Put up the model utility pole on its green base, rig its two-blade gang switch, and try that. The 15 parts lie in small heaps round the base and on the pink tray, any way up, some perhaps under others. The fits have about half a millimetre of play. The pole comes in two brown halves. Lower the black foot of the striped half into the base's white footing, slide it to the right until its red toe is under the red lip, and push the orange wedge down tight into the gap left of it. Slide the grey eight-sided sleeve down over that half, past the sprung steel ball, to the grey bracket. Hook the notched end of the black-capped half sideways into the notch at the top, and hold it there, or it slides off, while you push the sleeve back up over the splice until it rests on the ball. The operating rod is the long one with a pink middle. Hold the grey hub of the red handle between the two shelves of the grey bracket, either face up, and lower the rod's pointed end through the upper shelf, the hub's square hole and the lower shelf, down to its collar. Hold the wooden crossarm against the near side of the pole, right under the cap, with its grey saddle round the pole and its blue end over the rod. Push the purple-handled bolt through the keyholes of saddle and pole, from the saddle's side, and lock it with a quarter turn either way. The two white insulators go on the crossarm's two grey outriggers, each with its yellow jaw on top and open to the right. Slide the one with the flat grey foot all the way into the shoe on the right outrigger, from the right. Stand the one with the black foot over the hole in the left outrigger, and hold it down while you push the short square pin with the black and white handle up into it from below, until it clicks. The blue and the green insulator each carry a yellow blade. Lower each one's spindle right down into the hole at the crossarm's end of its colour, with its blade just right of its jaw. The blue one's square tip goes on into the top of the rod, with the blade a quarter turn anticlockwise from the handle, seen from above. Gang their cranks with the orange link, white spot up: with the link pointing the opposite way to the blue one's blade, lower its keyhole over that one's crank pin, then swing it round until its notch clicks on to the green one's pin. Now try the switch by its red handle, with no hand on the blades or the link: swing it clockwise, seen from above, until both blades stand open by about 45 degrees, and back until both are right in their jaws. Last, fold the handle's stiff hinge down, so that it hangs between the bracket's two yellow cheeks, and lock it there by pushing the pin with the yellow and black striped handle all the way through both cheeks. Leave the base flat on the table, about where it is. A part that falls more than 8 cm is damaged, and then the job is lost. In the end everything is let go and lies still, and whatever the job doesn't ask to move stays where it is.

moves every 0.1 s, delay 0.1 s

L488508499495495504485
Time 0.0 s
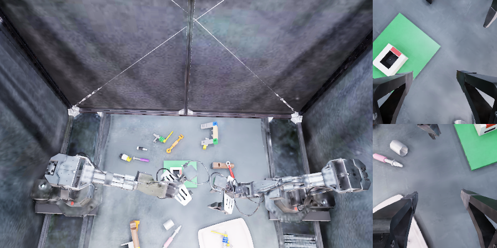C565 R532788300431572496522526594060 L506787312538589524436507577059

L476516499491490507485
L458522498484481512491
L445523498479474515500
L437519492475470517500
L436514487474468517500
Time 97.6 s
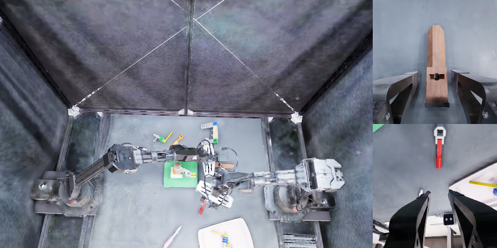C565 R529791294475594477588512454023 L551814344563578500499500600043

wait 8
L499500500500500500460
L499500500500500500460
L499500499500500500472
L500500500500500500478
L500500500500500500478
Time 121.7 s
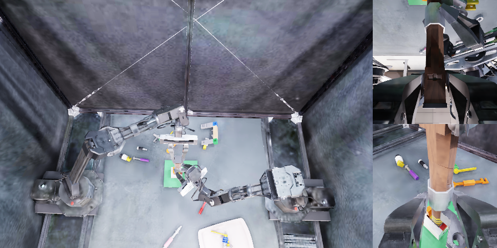C565 R498784335432526568571500570030 L497764330498568427400499502024

R500508499 L499501497
R500512499499500497500 L500500497
R500511499 L500500498
R500511499 L499501497
R500505499 L500500498
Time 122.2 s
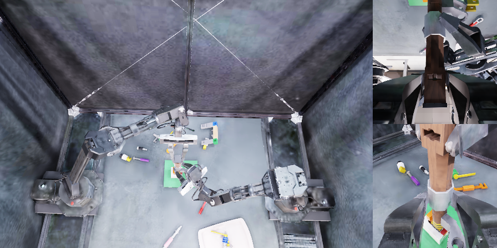C565 R497783335432526569571500570030 L497764330498568427400499502024

R501501500
R501496500
R501493500
R502489501
R501485501
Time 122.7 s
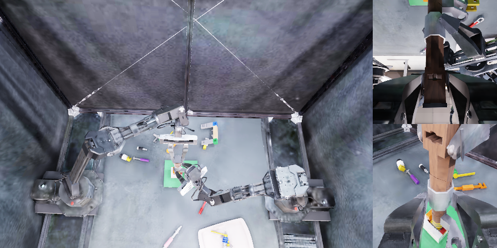C565 R498782335433529568571498571030 L497764330498568427400499502024

R501483501
R501484502
R501489502
R501493502
R501495502
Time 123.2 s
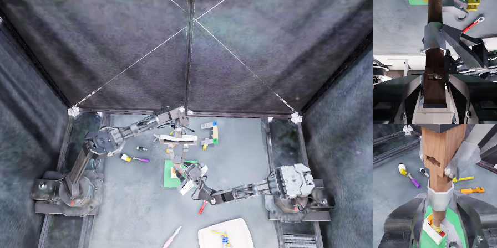C565 R497778335432528568571498571030 L497764330497568427400499502024

R501497502
R501498502
R501499502
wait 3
R501502500
R501504500501501499500 L501500500501500501490
R501504500
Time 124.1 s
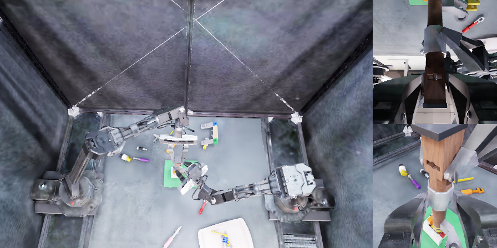C565 R498777335433528568571499570030 L497764330497568427400499502024

R500504499
R500505499
R500505499
R500504499
R500504499
R500504500
R500505499
R500505500
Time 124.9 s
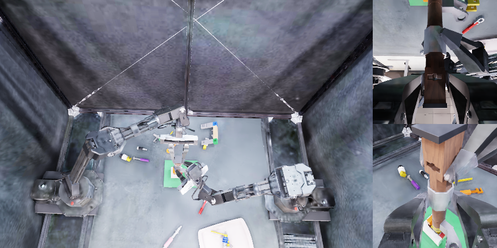C565 R498776335433527569572498570030 L497764330497569428400498502024

R500505499
R501505499
R501505500
R501505500
R501503500499500499514 L500500500500499499514
R500501500499500500511 L500500500500500499510
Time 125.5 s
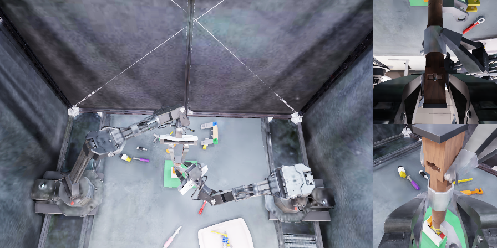C565 R498777335433527569572498570033 L497765330497569428400498502025

R501500501500500500506 L500500500500500500508
R501498501
R501499501
R501499501
R501499501 L500498500
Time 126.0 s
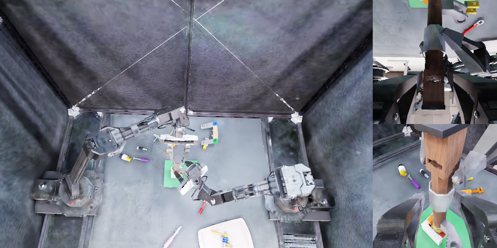C565 R497777335433528569571498570040 L498765330497569428400498502034

R501499501
R501499501
R501499501
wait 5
R506498495 L500494507
R511497488 L500489512
R519493480 L500482521
R523490474 L500478527
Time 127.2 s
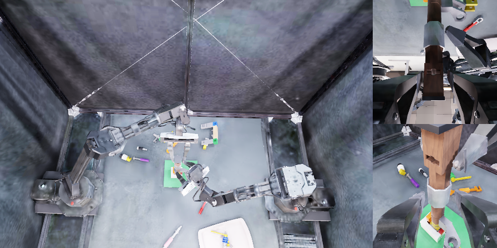C565 R501776332433527569572498570040 L498761333497569428400498503034

R526490464502496497500 L489484525501495511500
R528493457505494494500 L479493519503491521500
R536495446510488489500 L469503508505487532500
R544497439514484485500 L462509501507485539500
R545499436520480482500 L456512489509486542500
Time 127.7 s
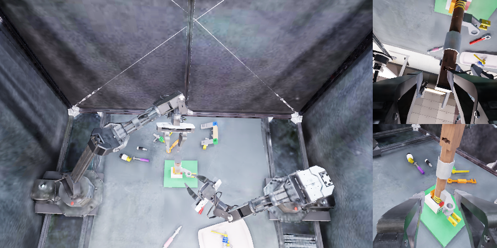C565 R514773312428528563560481577040 L489759340483569430408463486034

R544503435524477480500 L451509480511487542500
R530509433528476479500 L447512464513492540500
R516513430530477480500 L443516453514495538500
R499520429529480482500 L445522443512503526500
R486525427528483484500 L449526438510509516500
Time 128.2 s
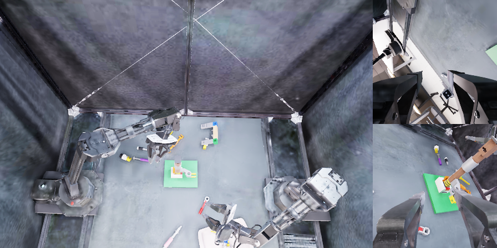C565 R524775282417529547518434573040 L468766325453563438444424466034

R478530430525487487500 L457531436505517503500
R475534433522490490500 L464534434502522493500
R479535443518492492500 L475536435497527482500
R483534451515494493500 L484537436494531476500
R491526463511496495500 L496534441492533472500
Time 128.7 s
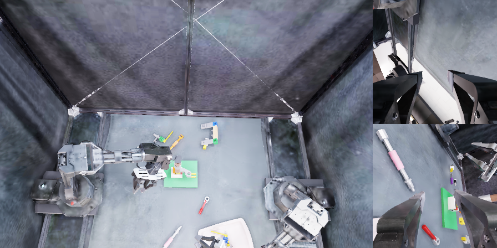C565 R514790254414528543494411545040 L455781295447574457421440494034

R497519471508496496500 L505531445492533471500
R501510483504497498500 L514526448493532471500
R501505491 L521523450494532470500
R500502496 L531519449496533470500
R500501497 L539517448499534469500
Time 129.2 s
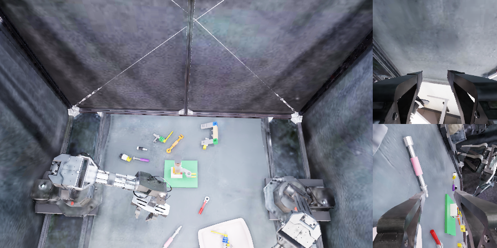C565 R514793248414528542490409539040 L463791275466589469410479538034

R500501497 L551516451506530471500
R500501497 L559516454512526472500
R501501498 L557520473518513478500
L551524489521503483500
L533527501515499490500
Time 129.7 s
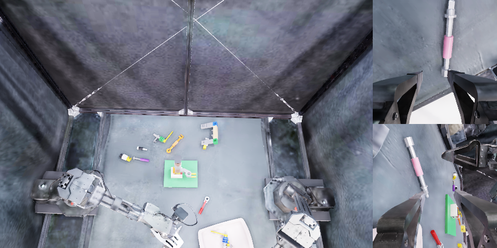C565 R514793248413528542490409539040 L486799259494600493422500562034

L517527504508500495500
L507518503503500498500
L502510501
L500505501
L499504501
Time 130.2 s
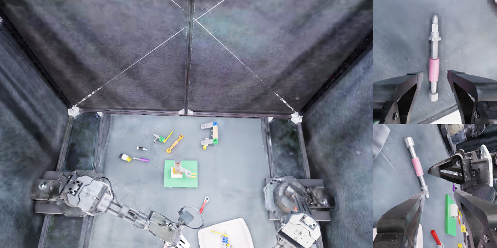C565 R514793248413528542490409540040 L490805260498600499421500561034

L499504501
L499504501
L499503500
L498502500
L498502500
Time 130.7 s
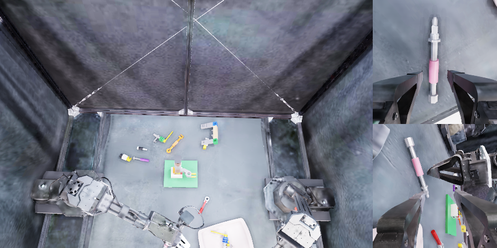C565 R514793248413528542490409540040 L491805261499600499421499562034

L498502500
L498502500
hold
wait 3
L501507500501501499500
L501516500501502499500
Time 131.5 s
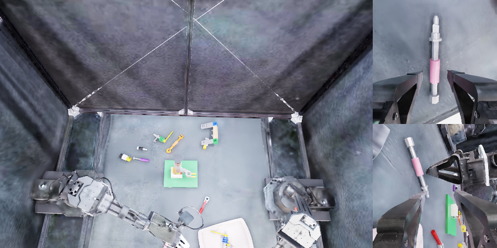C565 R514793248413528542490409540040 L490806261499600500422499562034

L501520500
L501520501
L501517501
L501515501
L501509501
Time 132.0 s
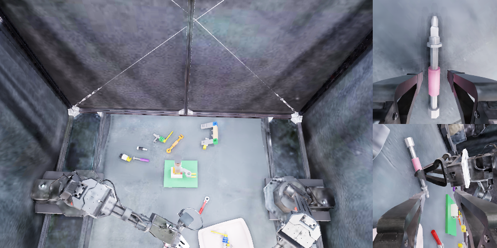C565 R514793248413528542490409540040 L491814260499600501422499563034

L501504501
hold
hold
hold
L500500501500501500467
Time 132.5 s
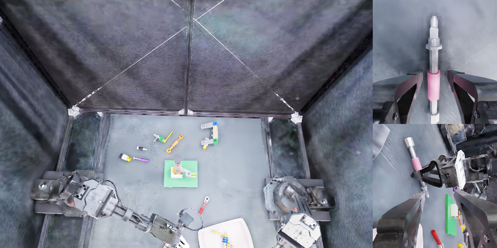C565 R514793248413528542490409540040 L491815260499600501422499563034

L500500501500501500467
L500500501500500500481
L500500501500500500486
L500500501500500500486
L500500501500500500486
L501490500
L501480500
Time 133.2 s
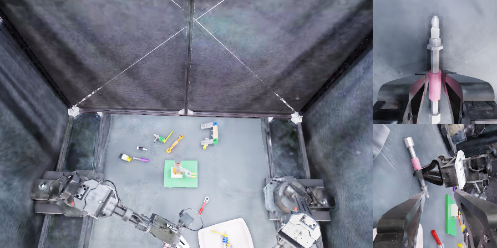C565 R514793248413528542490409540040 L490815261499600501423499563016

L501471500
L505462498499499497490
L507467497499499496490
L507478497499500496490
L506486496499500497490
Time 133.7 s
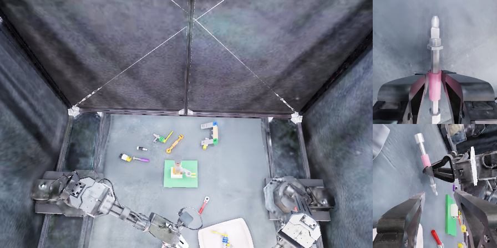C565 R514793248413528542490409540040 L489809262497600502423496563016

L507486496498500497490
L506487496498500497490
L506487496498499497490
L505489497499499497490
L503494498
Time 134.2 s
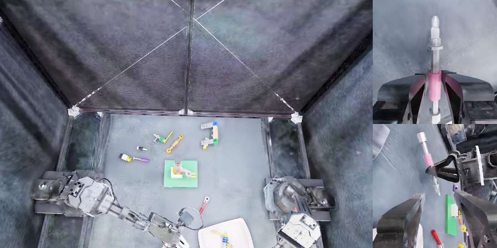C565 R514793248413528542490409540040 L490806261499600501422498563016

L502497499
hold
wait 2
R498500507495506501492 L496488502499500498490
R496500515490512503492 L493476503498500497490
R494498527483521506495 L484459507497500494490
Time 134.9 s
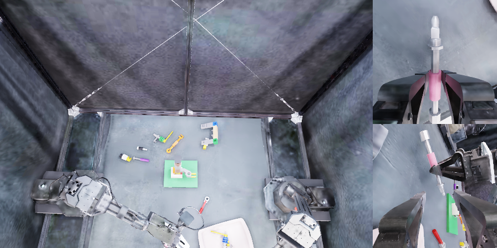C565 R514793249415529544494411545033 L491801261503600500422503563016

R492498536479528507500 L477452511497500493490
R493498542476533509500 L474452512496500493490
R496499542475535510500 L473459512497501494490
R499500539475536511500 L476473510498500496490
R501501536475536511500 L480483509499500498490
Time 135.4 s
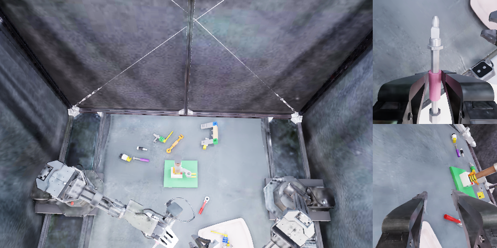C565 R512792264437538568534435568033 L482779264516599493423516562016

R504503533476536511500 L487496506
R506503530477537511500 L493504504
R507504527478538511500 L496510502
R508505523479538511500 L496510502
R508506520480538511500 L496510502
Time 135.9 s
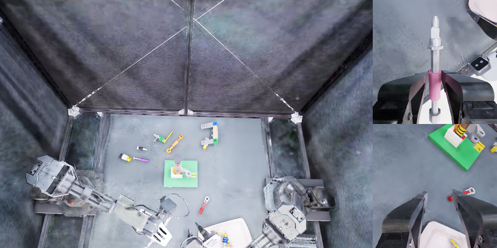C565 R515793275470555578580470552033 L480776265518598492424518562016

R509506517480538510500 L496510502
R509507514480539509500 L498508501
R508507511481540509500 L499507501
R507510510482540508500 L499506501
R507511508482539508500 L500504500
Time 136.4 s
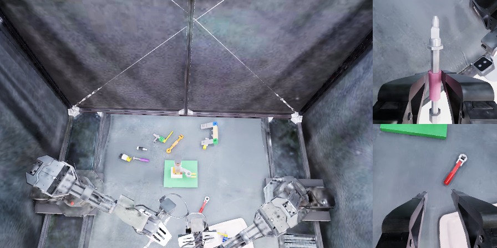C565 R519795280503575566600496500033 L479777266516599493423517562016

R505513507484535506500 L501503500
R504514507486532505500
R503515507490525503500
R503516507492519502500
R503517508495511501500
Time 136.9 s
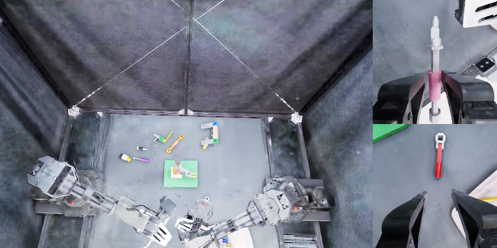C565 R521802282522587545589501455033 L479778266515599494423516562016

R504519510497506500500
R505514508499503499500
R504508506
R503505504
R503504504
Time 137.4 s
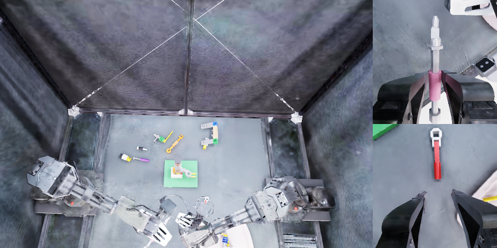C565 R522805283522588542587501451033 L479778266515599494423516562016

R503504504
R503503504
R501502504
R501502503
R501501501
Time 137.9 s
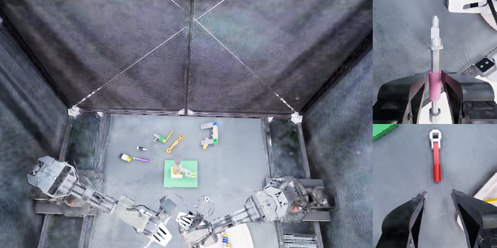C565 R522806284524587542587501451033 L479778266515599494423516562016

hold
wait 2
R502507504499499498500
R504514508499498496500
R505518511499499497500
R504518511500499498500
